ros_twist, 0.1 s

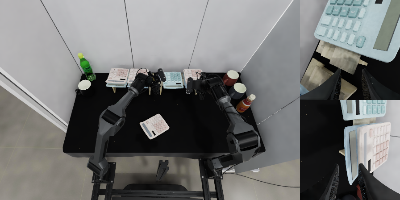R 399 -241 207, 53 3 -85, 85 -10 52, 26. L 473 -20 140, 44 -39 -81, -89 -34 -32, 28. Camera -128 41 985, 50 -1 -87, -3 -100 -1

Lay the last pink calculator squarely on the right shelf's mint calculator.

right_twist: {linear: {x: -0.086, y: 0.092, z: -0.046}, angular: {x: 0.03, y: -0.09, z: -0.16}}
right_gripper: {position: 0.027}
left_twist: {linear: {x: -0.121, y: 0.031, z: -0.004}, angular: {x: 0.40, y: -0.17, z: -0.36}}
left_gripper: {position: 0.029}
